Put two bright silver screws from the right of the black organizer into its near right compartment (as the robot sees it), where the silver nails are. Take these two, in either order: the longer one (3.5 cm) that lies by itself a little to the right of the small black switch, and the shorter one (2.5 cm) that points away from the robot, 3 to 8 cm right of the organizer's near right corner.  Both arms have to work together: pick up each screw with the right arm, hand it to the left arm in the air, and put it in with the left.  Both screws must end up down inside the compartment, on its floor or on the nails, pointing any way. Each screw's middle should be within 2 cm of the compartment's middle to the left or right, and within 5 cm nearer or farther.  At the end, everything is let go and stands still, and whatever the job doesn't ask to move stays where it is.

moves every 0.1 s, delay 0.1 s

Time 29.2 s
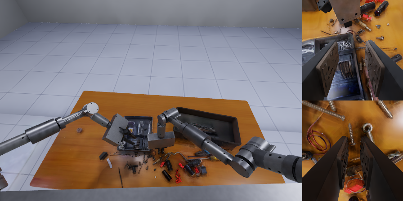C549 R513725338501599486599500511013e570618287 L476694343570570483477500403029e371615286 E500548

hold
hold
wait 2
R500501500
R500501500500500500487
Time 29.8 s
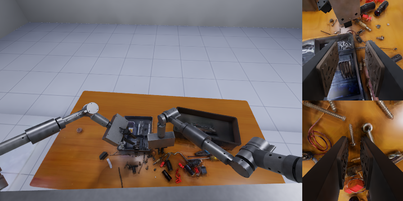C549 R513725338501599486599500512013e570618287 L476694343570570483477500403029e371615286 E500548

R500501500500500500487
R500501500500500500495
R500500500500500500495
R500500500500500500495
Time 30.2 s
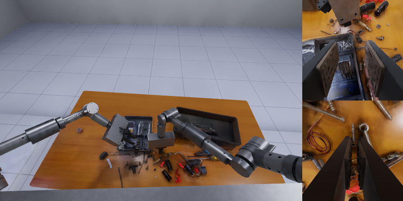C549 R513725339501599486599500512005e571618286 L476694343570570483477500403029e371615286 E500548

R500495500501499500495
R500489500502497500495
R501492500
R500492500504494501495
R500488500507489502495
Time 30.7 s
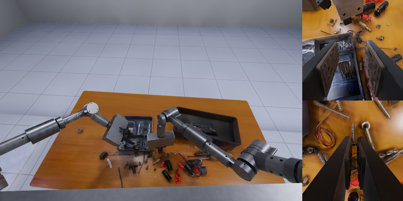C549 R513721338501600490598501518005e573620283 L476694343570570483477500403029e371615286 E500548

R501489499507490501495
R500489500507490501495
R499487501508488502495
R500491500507490502495
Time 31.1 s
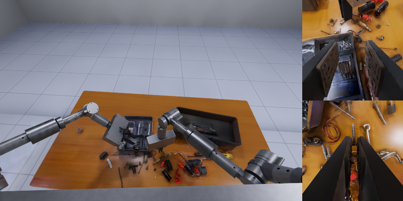C549 R512715338499600502594501535005e578624276 L476694343570570483477500403029e371615286 E500548

R500491501507490503495 L503499502500501501500
R499488502508487504495 L506498503
R500492501506491503495 L506498502
R500493501505492503495 L508498502500501500500
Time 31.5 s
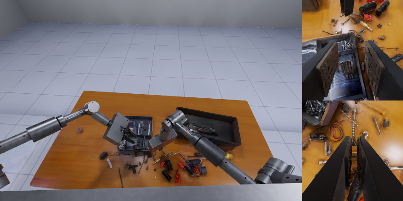C549 R512711339493599511587500549005e585627271 L476694344569571483477500403029e372614288 E500548

R497490503506489504495 L511497504
R498492502506490504495 L511497504500501500500
R498494503506490504495 L512497503500502500500
R497493503506489505495 L513497504
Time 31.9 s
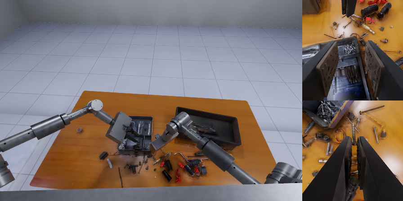C549 R511708340485597518578501562005e591629268 L481693346568571482475499403029e375614290 E500548

R498494503505491504495 L512497504
R498495503505490505495 L512498503500501500500
R496495504506488506495 L514499503500502500500
R498496504505491505495 L513499503
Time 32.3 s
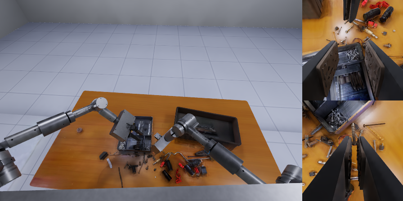C549 R509705342474594523567501574005e598629266 L486692348568571481473499404029e380613293 E500548

R497497503505491505495 L512499503
R496497504505489506495 L513500502500502500500
R497498503504490506495 L513500502
R498499503503491505495 L512501502
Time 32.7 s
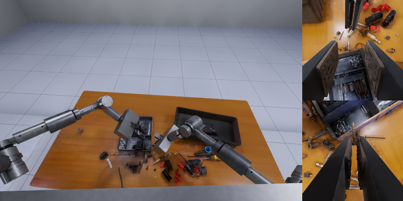C549 R507704344462589524555500584005e605629266 L491692349568571479471499404029e384612296 E500548

R498499502503492505495 L510502500
R498498503503493505495 L509502500500501500500
R499500502502493505495 L509502500
R500500501501496503495 L506501500
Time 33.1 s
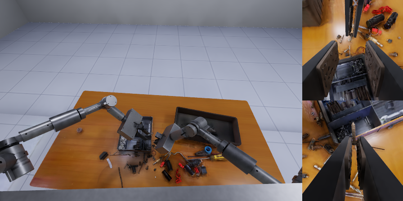C549 R506703345452585523544501590005e610629267 L495693349567571478470499404029e388612298 E500548

R500500501501497502495 L504502500500501500500
R499500501501495503495 L504503500
R499500501501495503495 L506503499
R500500501501496503495 L505504499
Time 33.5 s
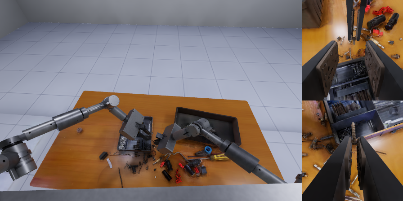C549 R506703345448583521539501592005e612628268 L496694348567571478470499405029e390612299 E500548

R499500501501496503495 L504503499500501500500
R500501501501496503495 L504503499
R500500500501497502495 L504502500
L504502499
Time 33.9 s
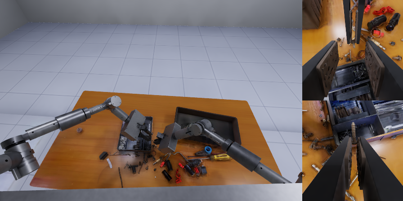C549 R506703345444580519533501594005e614628269 L498695348567571477469499405029e392612299 E500548

L503503499
L503504499
L503504499
L504503498
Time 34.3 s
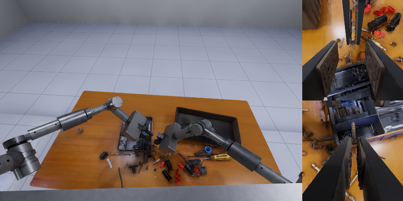C549 R506703345444580519533501594005e614628269 L499697348567571477469499405029e394612299 E500548

L504503499
L503503499
L502502499
hold
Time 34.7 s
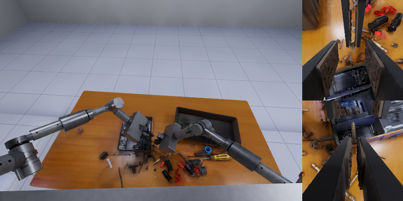C549 R506703345444580519533501594005e614628269 L500698347567571477469499405029e395612299 E500548

hold
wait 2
L505504498500501500489
L509508495500501500489
L507505496
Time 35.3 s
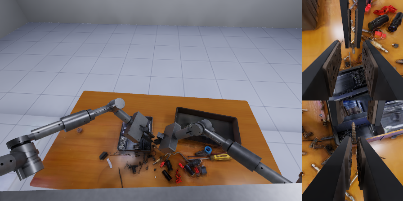C549 R506703345444580519533501594005e614628269 L502699346566571477468499405020e397612299 E500548

L502501499500500499480
L500500500500500499481
hold
hold
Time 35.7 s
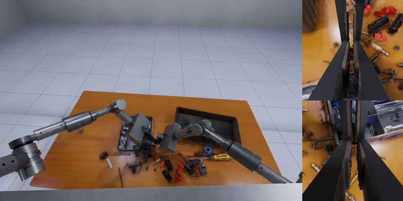C549 R506703345444580519533501594005e614628269 L503699346567571476468499405003e398612299 E500548

hold
R499500500500500500514
R500500500500500500508
hold
hold
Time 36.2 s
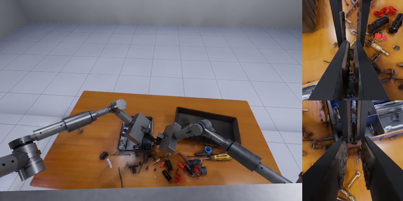C549 R506703345444580519533501594013e615628269 L503699346567571476468499405003e398612299 E500548

hold
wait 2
R504498498 L498498501
R510495497 L496496502
R512494496 L495495502
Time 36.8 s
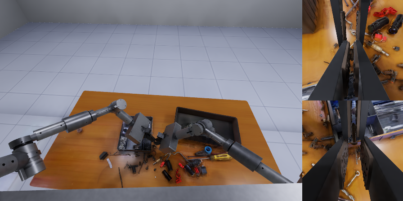C549 R507702344443580519533500595013e616627269 L504698346567570476467500406003e397612299 E500548

R512496498499502497500 L493499506501497502498
R512498500498504495500 L492502510501495504498
R512498502498505494500 L491503511501496504498
R512498502498506493500 L491502512502496503498
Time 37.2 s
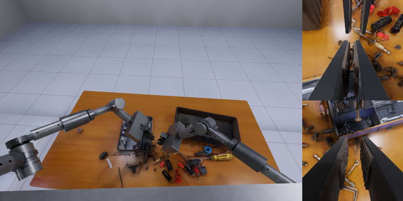C549 R513701344449584520538501593013e618627268 L501698349566573480472499404003e395612299 E500548

R507498501499504496500 L494502507501497502498
R505498501499503497500 L494505506501497503498
R508499501498504495500 L494508508501496503498
R509499501498504495500 L493509509501495503498
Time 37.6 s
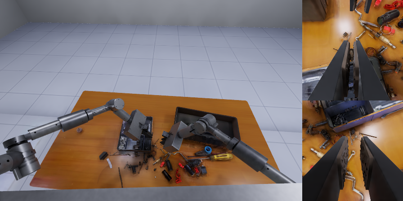C549 R517700344457588521544500590013e617627268 L498699353564576485477500403003e393612299 E500548

R509498502498504495500 L493509510501495504498
R509498501498504495500 L493509509501496504498
R505498501499503497500 L496506505501497502498
R505499501499503497500 L498507503501497502498
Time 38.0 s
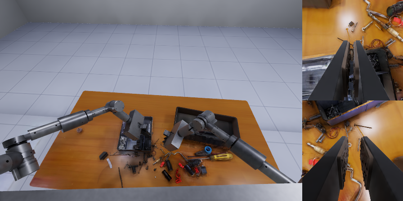C549 R520699345464591521548499587013e615627270 L496703356561579490484500401003e393612299 E500548

R506499501498503496500 L499510502500497503498
R506498501498503496500 L499511502500497503498
R506499501499503497500 L499510502501497503498
R506499501499502497500 L500509501501497502498
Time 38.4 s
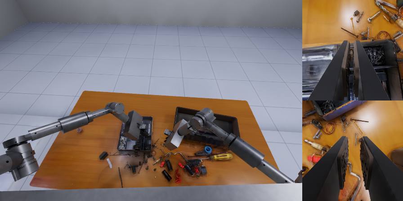C549 R522699345470593520552498585013e614627271 L493707358557582494489500401003e394612299 E500548

R505499501498502497500 L500508501500498502498
R505499501499502498500 L499507501500498502498
R504499501499502498500 L499506501500498502498
R504500500499502498500 L500506501
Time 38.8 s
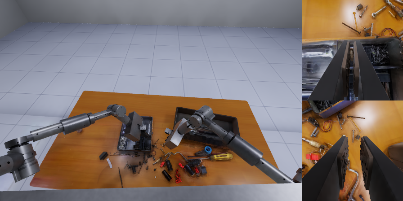C549 R524698346474595519555498584013e613627272 L493710358555583496492500400003e395612299 E500548

R504499501499502498500 L501503500
R504499501498502498500 Le501503496
R504499501498502498500
R504499501499502498500
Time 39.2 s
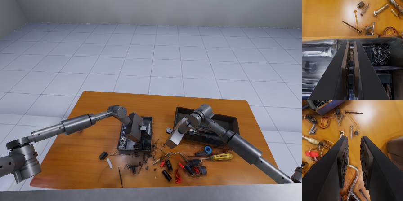C549 R526698346477596518557498582013e612627273 L493711359555583496493500400003e396613298 E500548

R505500500499503497500
R505499500499503497500
R504499501499502498500
R504499501498502498500
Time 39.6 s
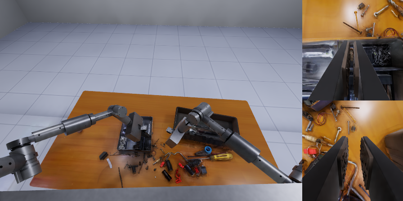C549 R528697346481597517560497580013e611627274 L493711359555583496493500400003e396613298 E500548

R504499501498502498500
R504499501499502498500
R504500500
hold
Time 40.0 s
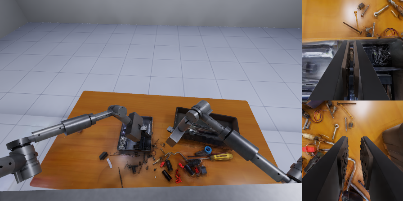C549 R529697346484597516562497578013e609626276 L493711359555583496493500400003e396613298 E500548

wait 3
R500500500496504495500 L500506499500499500498
R501500500493508491500 L501512498500498501498
R498498501495507493500 L502512498
R499499500494508493500 L502512498
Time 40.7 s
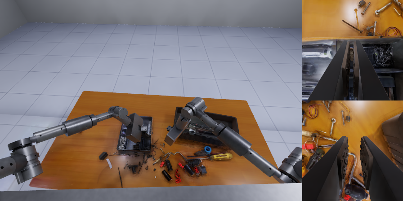C549 R530696347494599510568496573013e603625281 L493714358554584497495500400003e398613297 E500548

R500500499492510491500 L501513499
R498499501495506493500 L501510499
R498499501498502498500 L501508500
L501508500
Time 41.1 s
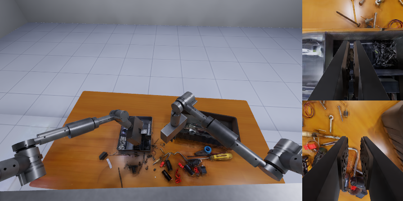C549 R529696346504600503574495567013e596624286 L493719357554584496495499400003e401614297 E500548

L500507500
L501504500
L501502500500500500514
L501501500500500500512
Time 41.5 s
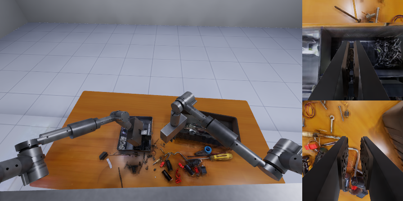C549 R529696346504600503574495567013e596624286 L493721357554584496495499400010e403614297 E500548

hold
hold
hold
hold
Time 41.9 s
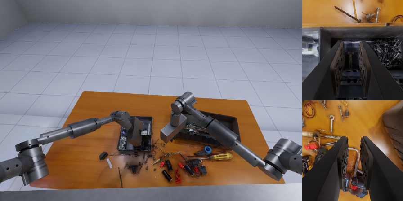C549 R529696346504600503574495567013e595623286 L493722357554584496495499400015e402613297 E500548

R497502500 L498494500
R494504500 L497488501
R493505499 L496487501
R493505500 L495489501
R494507500 L495489498500501499500
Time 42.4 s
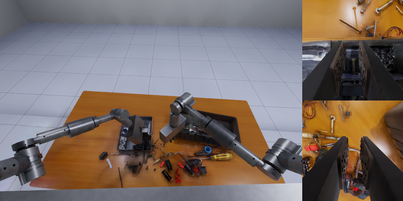C549 R528699346504600502575496566013e594623286 L495715358555583497494500400015e399614297 E500548

R494508500 L495488498500502497500
R495508500 L494488497500502497500
R495508500 L495487497500502497500
R495508500 L495488497499502498500
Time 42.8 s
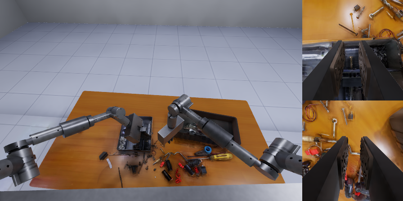C549 R526702346504600502575496566013e592623286 L493709356558581495491501400015e393614296 E500548

R495508500 L495488497499502498500
R495508500 L495488498500502497500
R496509500 L492490497500502497513
R497509500 L490491495499502498513
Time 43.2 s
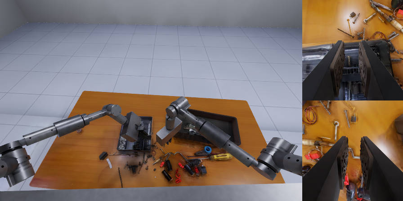C549 R524705346504600502575496566013e590623286 L491704355561579493488501401024e389614295 E500548

R498509500 L490492494499502498500
R498509500 L490492494500502497500e490504491
R498509500 L489492494500502497500e490504491
R498509500 L490493494499502498500
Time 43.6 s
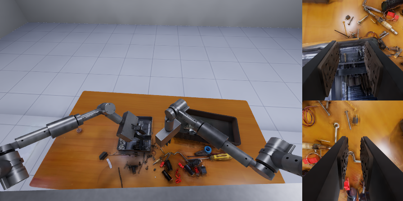C549 R523709346504600502575496566013e589623286 L487700353564576490484501401028e384615292 E500548

R498509500 L491493495499502498500
R498506500 L494495497
R499505500 L494497496499501499500
R499505500 L493497496
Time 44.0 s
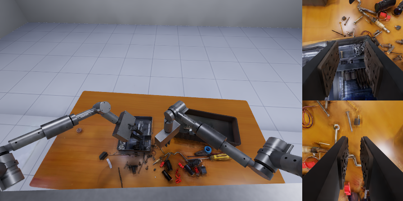C549 R523712346504600502575496566013e588623286 L484698351565575488482500402028e380615291 E500548

R499506500 L493497496500501498500
R499505500 L494497496
R500505500 L494498496499501499500
R500505500 L494498497
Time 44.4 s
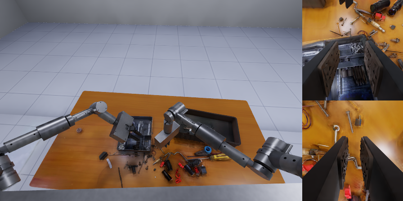C549 R522714346504600502575496566013e587623286 L482696349567573487480500402028e378615289 E500548

R500504500 L495498498500501499500
R500503500 L495498497
R500503500 L496498497499500499500
R499503501 L496499498
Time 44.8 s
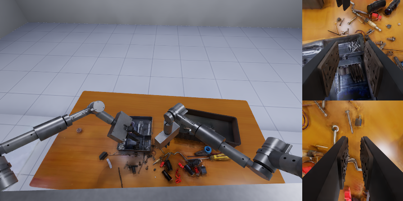C549 R522716346504600502575496566013e587623286 L480695348568572486479500402028e376615288 E500548

R499503501 L496499498500501499500
R500503500 L496499497
R500504500 L496499497500501499500
R499504500 L496498498
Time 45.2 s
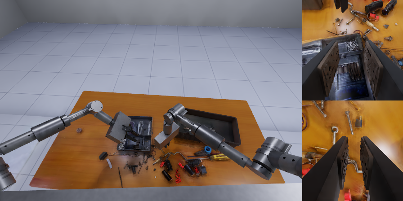C549 R522717346504600502575496566013e587623286 L478695347568571485478501402028e375615288 E500548

R499503500 L496498498499501499500
R499503500 L496499498
R500503500 L496499498
R500502500 L497499498
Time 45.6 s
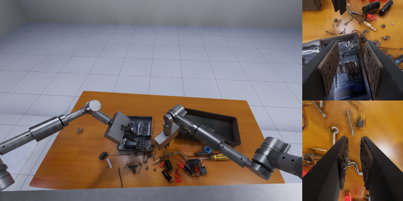C549 R522718346504600502575496566013e586623286 L477694346569571484477500403028e374615287 E500548

hold
hold
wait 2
R500503500
R500505500
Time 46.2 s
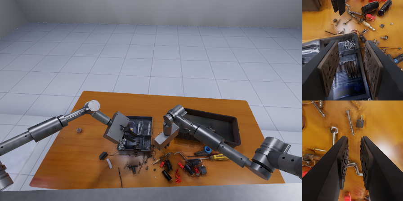C549 R522719346504600502575496566013e586622286 L476694346569571484477500403028e373615287 E500548

R499505500
R499505501501499500500
R500505501
R500504500
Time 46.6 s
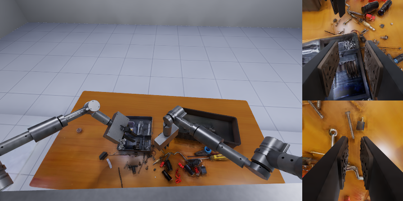C549 R522721346504600503575495566013e585622286 L476694346569571484477500403028e373615287 E500548

R500504500
R500504500
R500505500
R500505500
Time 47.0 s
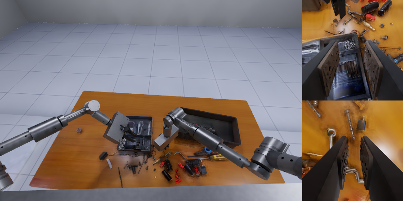C549 R522723346504600503575495566013e585622286 L476694346569571484477500403028e373615287 E500548

R499505500
R499503500
R500503500
R500504500
